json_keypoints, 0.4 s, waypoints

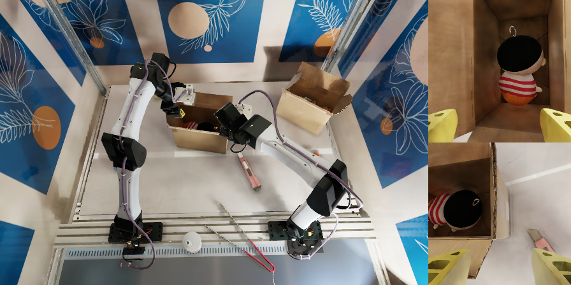R 322 -75 232, 60 5 -80, -20 -96 -21, 48. L 433 114 241, 15 -48 -87, -95 18 -26, 64. Camera -169 -5 998, 50 0 -87, -1 -100 -1
{"right": {"points": [249.1, -80.5, 327.2, 328.4, -42.6, 238.8, 314.7, -107.3, 224.6]}, "left": {"points": [415.7, 171.6, 344.6, 393.6, 121.5, 229.9, 473.0, 106.6, 251.6]}}

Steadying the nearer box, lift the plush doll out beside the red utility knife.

{"right": {"points": [291.1, -62.5, 284.2, 360.2, -28.6, 187.5, 349.7, -86.0, 178.0]}, "left": {"points": [423.3, 158.4, 316.0, 398.9, 120.4, 197.0, 480.6, 106.9, 214.8]}}
